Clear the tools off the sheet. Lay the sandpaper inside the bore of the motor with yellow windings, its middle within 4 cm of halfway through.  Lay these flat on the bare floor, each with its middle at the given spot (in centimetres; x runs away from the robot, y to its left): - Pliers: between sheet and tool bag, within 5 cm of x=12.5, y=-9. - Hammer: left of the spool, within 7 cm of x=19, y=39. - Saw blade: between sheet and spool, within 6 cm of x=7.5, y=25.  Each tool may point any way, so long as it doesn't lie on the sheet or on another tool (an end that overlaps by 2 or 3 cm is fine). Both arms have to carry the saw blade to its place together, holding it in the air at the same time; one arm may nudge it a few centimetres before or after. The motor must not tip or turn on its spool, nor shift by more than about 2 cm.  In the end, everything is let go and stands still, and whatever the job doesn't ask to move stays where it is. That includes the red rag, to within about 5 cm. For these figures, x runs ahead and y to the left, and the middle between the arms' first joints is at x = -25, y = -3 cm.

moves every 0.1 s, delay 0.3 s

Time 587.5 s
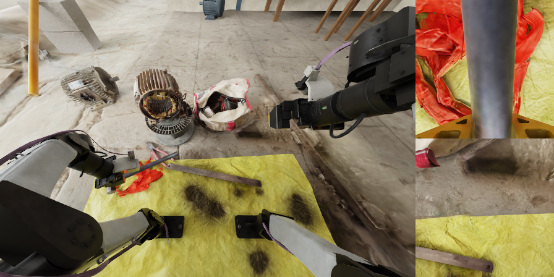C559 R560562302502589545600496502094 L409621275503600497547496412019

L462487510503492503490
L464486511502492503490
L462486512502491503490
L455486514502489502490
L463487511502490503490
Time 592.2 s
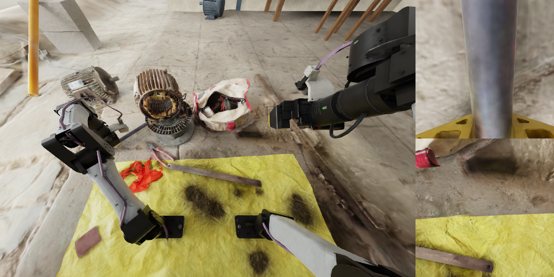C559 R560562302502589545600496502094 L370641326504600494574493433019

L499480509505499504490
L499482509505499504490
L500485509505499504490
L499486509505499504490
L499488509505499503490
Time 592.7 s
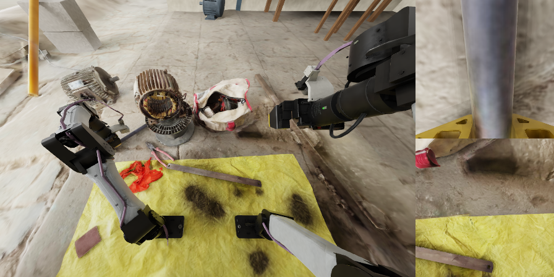C559 R560562302502589545600496502094 L370643326503600495574494433019

L499491509504499503490
L500494509504499503490
L500497509504499503490
L499499509504499503490
L500500500500500500490
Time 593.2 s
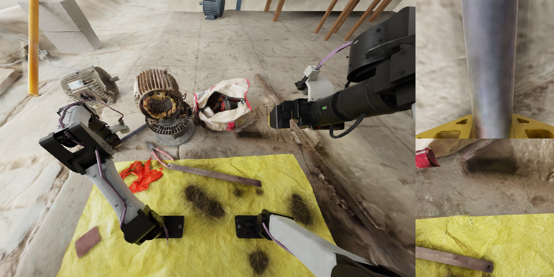C559 R560562302502589545600496502094 L370643326502600496574495433019

L500500500
hold
L501500502
L501500502500500500540
L502500502500500500540
L502500502500500500540
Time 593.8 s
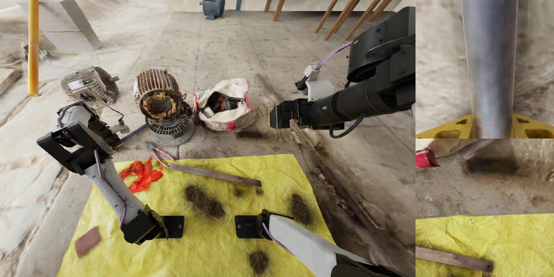C559 R560562302502589545600496502094 L370643326502600496574496433019

L502500502500500500534
L501500502500500500528
L501500502500500500512
L501500502
L501500502
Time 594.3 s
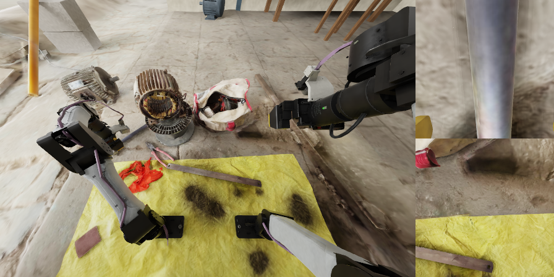C559 R560562302502589545600496502094 L370643326502600496574496433083

L501500502
L500491501
L500483501
L502467496501495501500
L505459488502491502500
L510465472504479504500
L510466463508468509500
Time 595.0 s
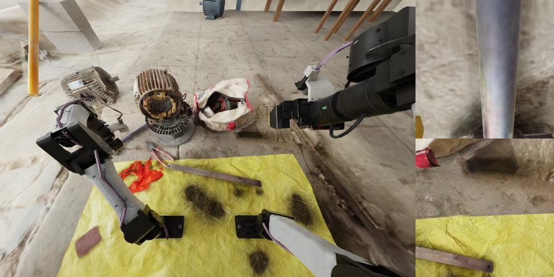C559 R560562302502589545600496502094 L370640327501600498574498433089

L503471462513460515500
L493479468517456519500
L489489472517454520500
L489493472517453520500
L489492471517453520500
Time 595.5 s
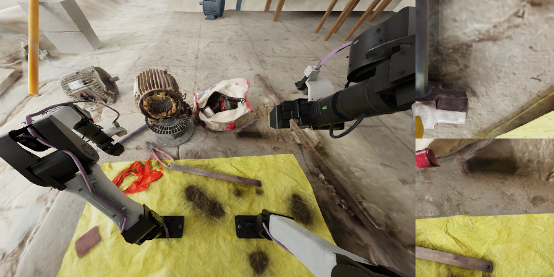C559 R560562302502589545600496502094 L379633310499600497590499456089

L489490470517452521500
L488487469517452521500
L488486468516452521500
L489486466516452520500
L490486463515452520500
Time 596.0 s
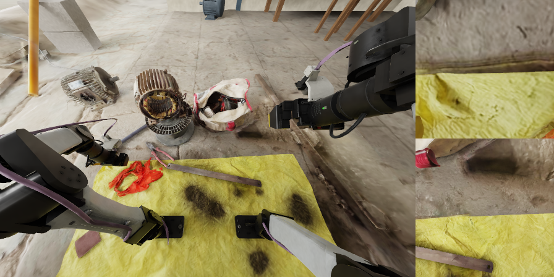C559 R560562302502590545600496502094 L385634291482598503598518508089

L492485461515451520500
L493484459515451520500
L493483458515451520500
L494482457514451519500
L495482456514451519500
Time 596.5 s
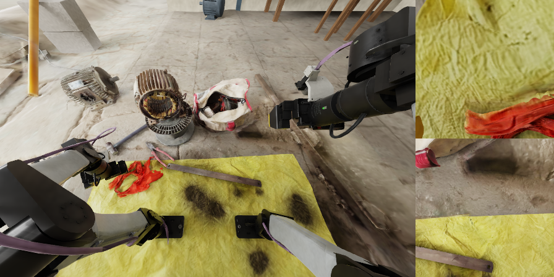C559 R560562302502590545600496502094 L389633274463593500575530559089

L497482454513451519500
L500482451512451518500
L502482449511451517500
L505483447510452516500
L507485445510452516500
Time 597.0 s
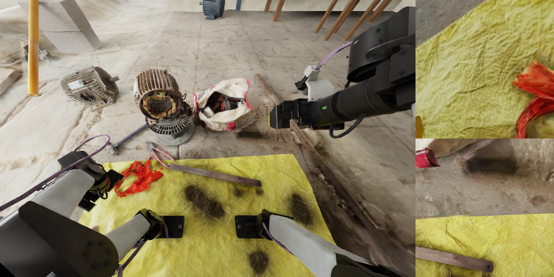C559 R560562302502590545600496502094 L393630258451586488526528592089

L509486446509453515500
L509487448508455514500
L509488455506461513500
L509490460505466511500
L507492469503474509500
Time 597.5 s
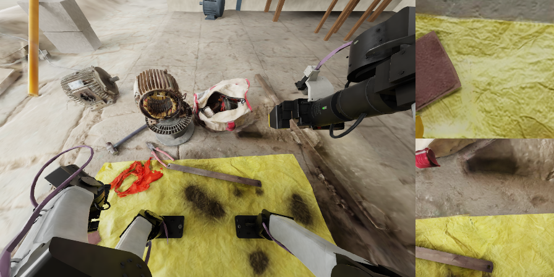C559 R560562302502590545600496502094 L397625241449581471468514594089

L505492475501479508500
L503494484500487506500
L501494488499491505500
L500494491498494505500
L500495492497495504500
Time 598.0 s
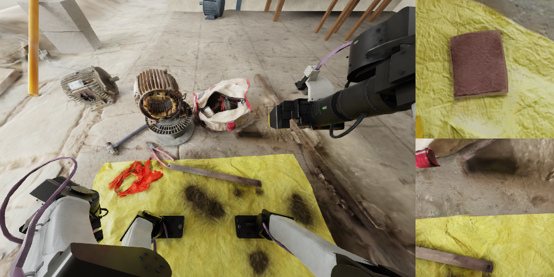C559 R560562302502590545600496502094 L400624231455580460438503578089

L499495492497496504500
L499495492497496504500
L499495493497497504500
L499495493497497504500
L499495493497497504500
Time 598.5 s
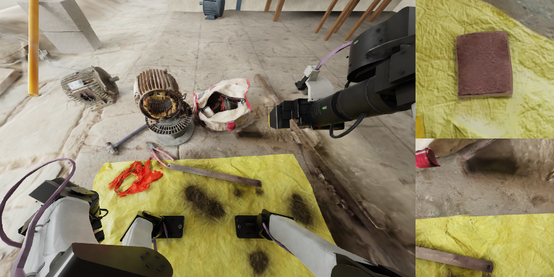C559 R560562302502590545600496502094 L400623230455580460435502576089

L499495493497497504500
L499495493497497504500
L499495494498497503500
L499497496498498502500
L499498497
L499499498
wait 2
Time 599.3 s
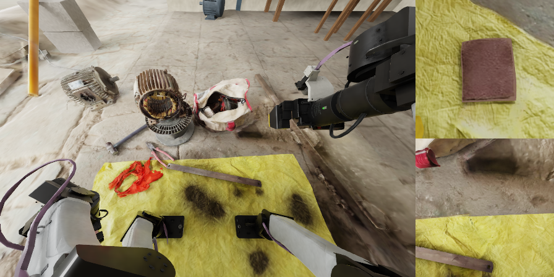C559 R560562302502590545600496502094 L400622229454578457434502575089

L495512495500499501500
L490524492500498500500
L490523493
L486521498
L483517502502502504500
L484518501502502504500
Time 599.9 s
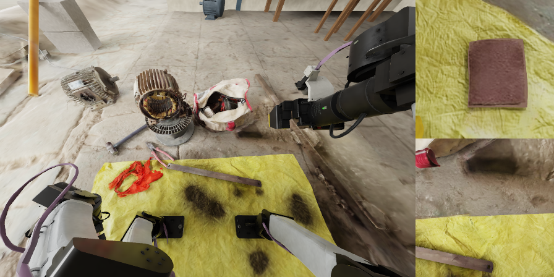C559 R560562302502590545600496502094 L400627226457578454431504572089

L487518503502502503500
L488514504503502503500
L489512505503503503500
L491509505503502502500
L493509505503503502500
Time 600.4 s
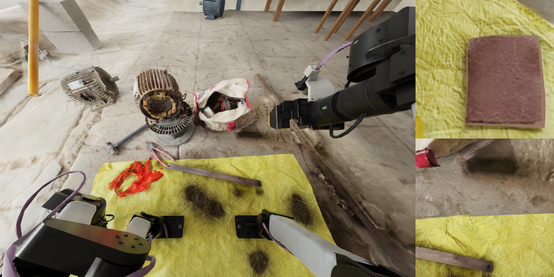C559 R560562302502590545600496502094 L398635224458577452430505571089

L493509505503503501500
L495510505502502501500
L495510505502502500500
L495508505502502501500
L496504505502502501500
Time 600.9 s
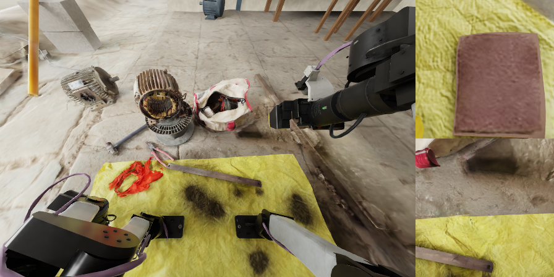C559 R560562302502590545600496502094 L397639224456577453430503571089

L498504505502502500500
L499504504502502499500
L499504504502502499500
L499504504502502499500
L499504504502502499500
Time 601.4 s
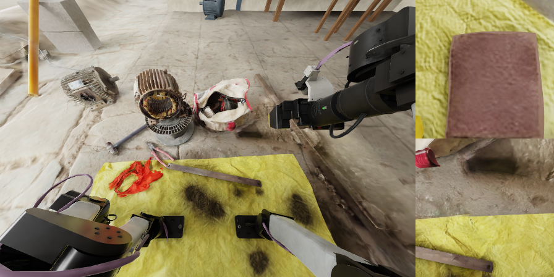C559 R560562302502590545600496502094 L396640224455576453430502571089

L500504504502502499500
L500504504501502499500
L501503503501502498500
L501503503501502498500
L502503502501502498500
L502503502501502498500
L502503502501502498500
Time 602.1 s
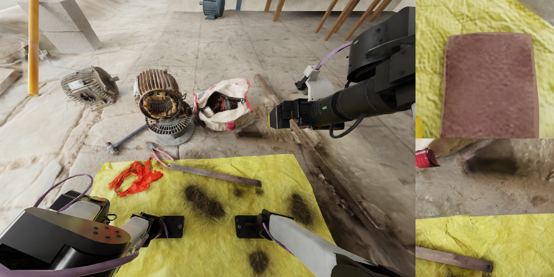C559 R560562302502590545600496502094 L395640224454576454430501571089

L502503502501502498500
L502503502501502497500
L502503502500502497500
L503503502500502497500
L503503502500502497500
L503503502500502498500
L503503502500502497500
L503503502500502497500
L503503502500502497500
L503503502500502497500
L503503502500502497500
L503503502
L503503501500501498460
L503503501500501498460
L503502500500500498479
L503502499500500498491
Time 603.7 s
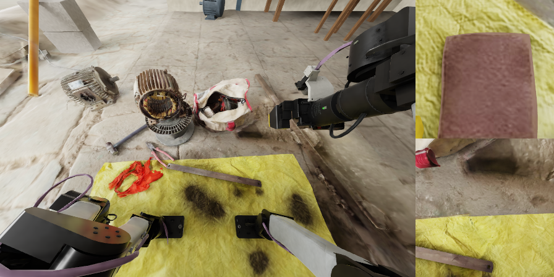C559 R560562302502590545600496502094 L395640225454576455430500572080

L503502499500500498491
L503502499500500498491
L503495500
L503489500
L505474503500502499490
L505461506500503501490
L510452519501510507490
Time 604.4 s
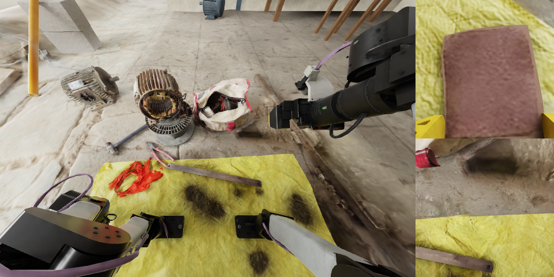C559 R560562302502590545600496502094 L395640225454577455431501573060

L519454530501517509490
L532463539501523509490
L538469539500523510490
L540472538500523511490
L539471536500521513490
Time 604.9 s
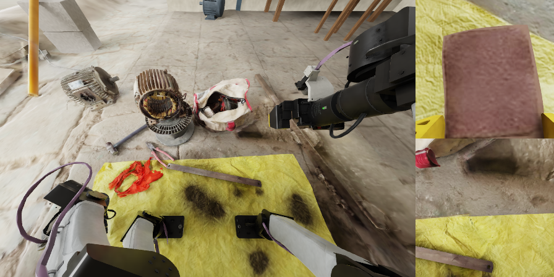C559 R560562302502590545600496502094 L399627234444576468446496584060

L535467535502518515490
L531462536505517517490
L528461537508516518490
L527461539510517518490
L527460542512519517490
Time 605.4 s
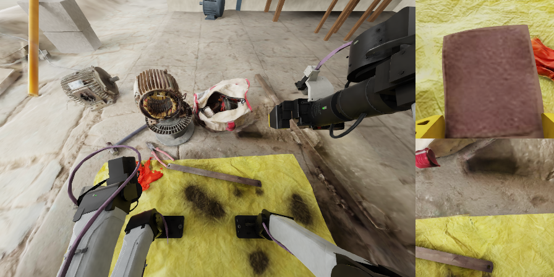C559 R560562302502590545600496502094 L417619256429571501494493600060

L528459547513521516490
L529459550514523515490
L531459554514525515490
L533458558513528514490
L536457561513530514490
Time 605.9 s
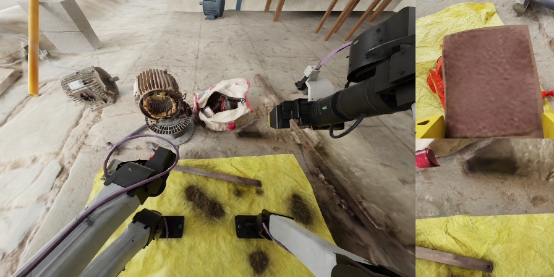C559 R560562302502590545600496502094 L431610273425559530531492595060

L539455563512531514490
L542453565513532514490
L542453563513531513490
L543456561512531512490
L539462553510528510490
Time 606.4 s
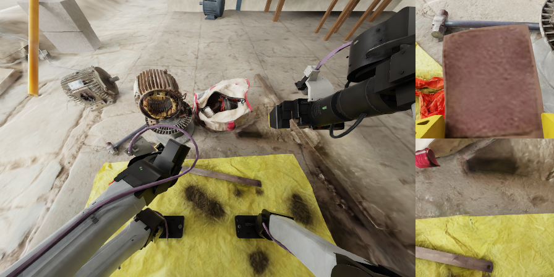C559 R560562302502590545600496502094 L444602293437548561567494574060

L535464546510525507490
L525467536510518504490
L519468528511513502490
L512470520511507499490
L507470514511503497490
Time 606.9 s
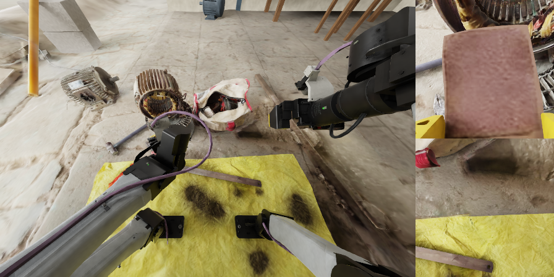C559 R560562302502590545600496502094 L457594312458539582590504544060

L503472510511500496490
L501473509511499495490
L500474508510498495490
L499475508510498494490
L499475507510498494490
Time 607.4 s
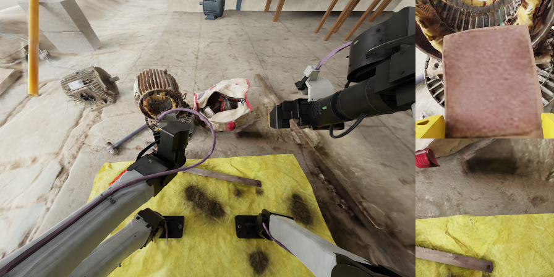C559 R560562302502590545600496502094 L461593316466537586594508534060

L499475507510498495490
L499475507510497495490
L499475507510497495490
L499475507510497495490
L499475507510497494490
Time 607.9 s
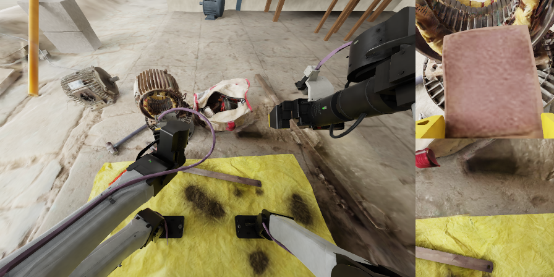C559 R560562302502590545600496502094 L461593317467537587594508533060

L499475507510497495490
L499475507510497495490
L499475507510497495490
L499475507510497495490
L499475507510497495490
L498478506509497495490
L497485503507497496490
L497492501504498497490
L498495500503498498490
L498496499502498498490
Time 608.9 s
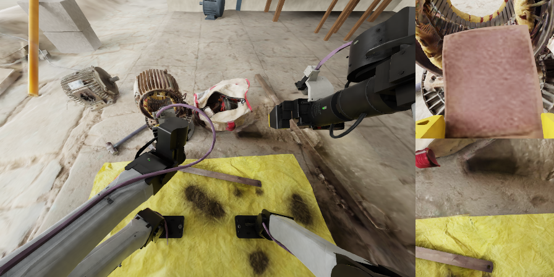C559 R560562302502590545600496502094 L461588318467533588594504534060

L498496499502498499490
L498496499
L498497499
L499497499
L499497499
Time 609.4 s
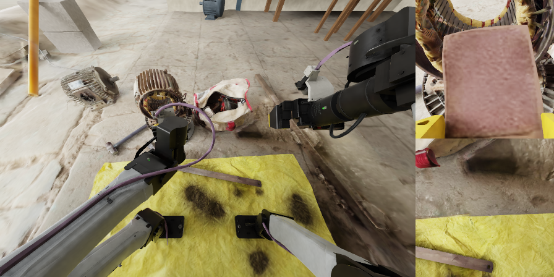C559 R560562302502590545600496502094 L461587319466532589594503535060

L491501510497500496490
L484505521493500494490
L480509529489501493490
L486515529487504493490
L496517518489505494490
L499516515491506495490
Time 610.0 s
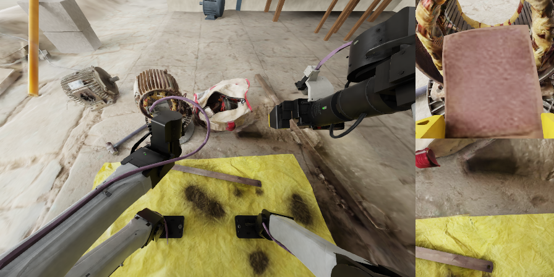C559 R560562302502590545600496502094 L456586323464534587592501538060

L500514514493505496490
L498510512494503497490
L499508512496503499490
L500507510497503499490
L499506510498502500490
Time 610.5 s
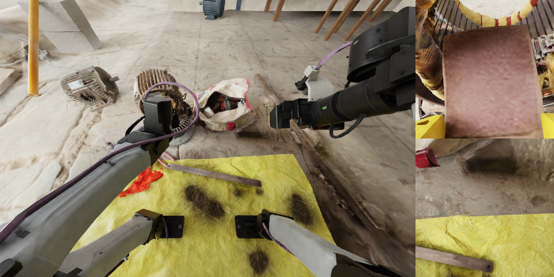C559 R560562302502590545600496502094 L451590332468545583593498537060

L500504508
L501501508
L500499509
L499499510
L498500511
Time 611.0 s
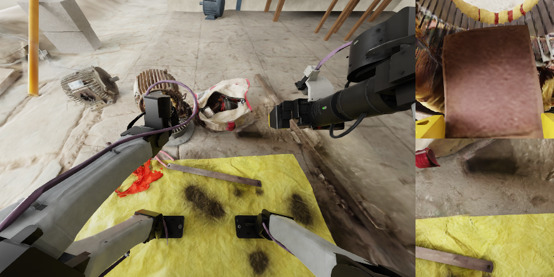C559 R560562302502590545600496502094 L450593335469548582593500536060

L500500509
L501499506
L502498504
L502497503
L501498503
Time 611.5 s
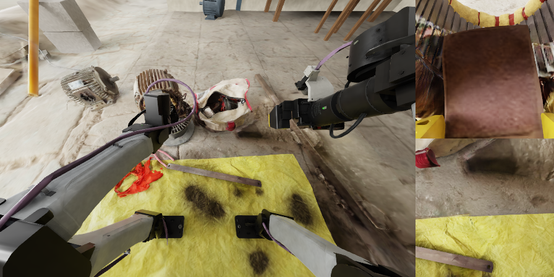C559 R560562302502590545600496502094 L449593338469548582593500536060

L501498502
L501499502
L501499502
L501499502
L501499502
L501499502
L501499502
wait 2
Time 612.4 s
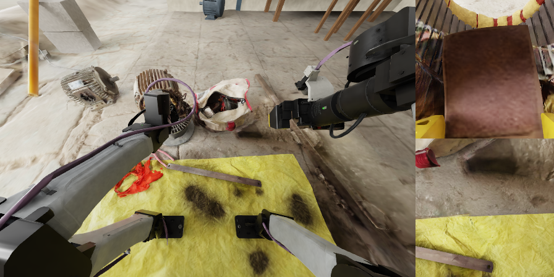C559 R560562302502590545600496502094 L450593338469548582593499535060

hold
hold
hold
L500500500500500500514
L500500500500500500512
L500500500500500500508
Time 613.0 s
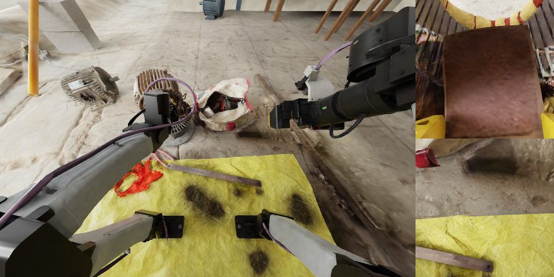C559 R560562302502590545600496502094 L450593339470548583594499535060

hold
hold
hold
L503501492505500502500
L505501485509500504500
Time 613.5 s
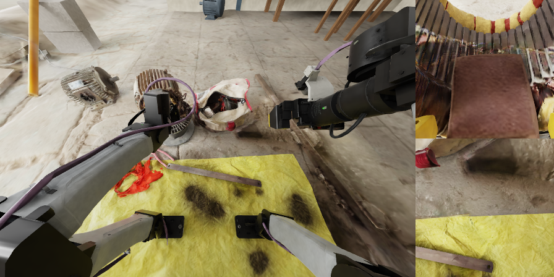C559 R560562302502590545600496502094 L450593339470547583594499535071

L506502480512500505500
L504498483510500505500
L504493489512499504500
L503494492512499504500
L504500490510499504500
L504501490509499504500
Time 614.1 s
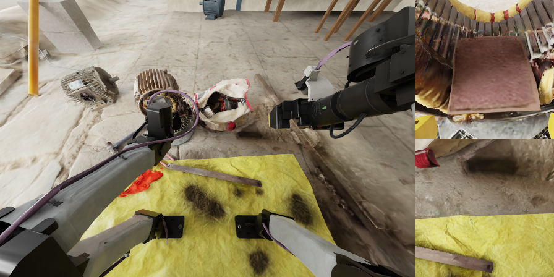C559 R560562302502590545600496502094 L451595335469540586594500534071

L504499490510499503500
L504499490510499503500
L503500491509499503500
L502498493506499502500
L501498495504499501500
